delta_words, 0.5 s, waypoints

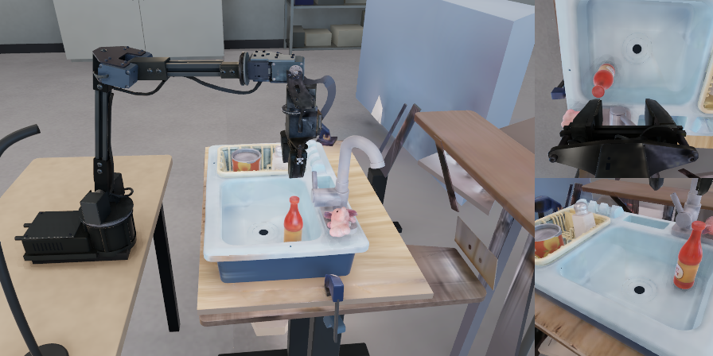R 43 344 629, 1 100 0, -15 0 99, 45. Camera 530, 0 51 86, 100 0 0

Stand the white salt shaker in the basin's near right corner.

R left 5 up 4 away 74 ccw 3 open 1
